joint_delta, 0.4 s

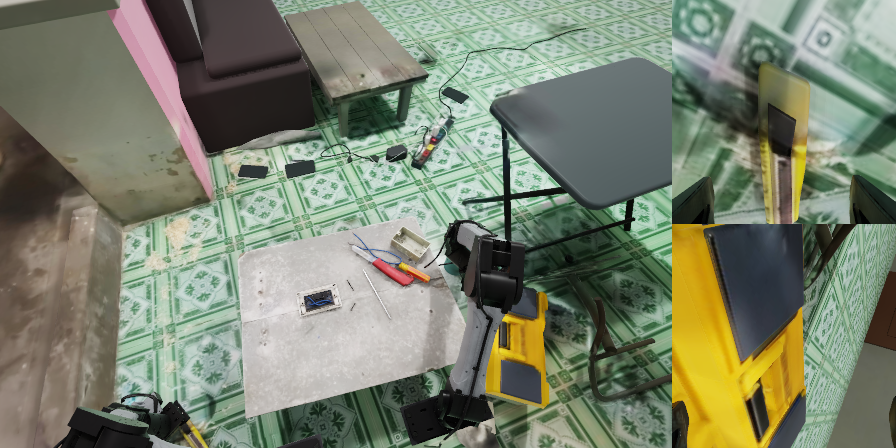R joints -27 142 93 -74 55 31, 243 -483 -11, -65 -59 -48, -27 -42 87, 98. L joints 61 143 68 -18 -3 27, 155 507 -190, -7 -2 -100, 57 -82 -2, 67. Camera 77 51 893, 49 -13 -86, -26 -96 0

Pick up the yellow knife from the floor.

R499541501545515505500 L499568527541500508499
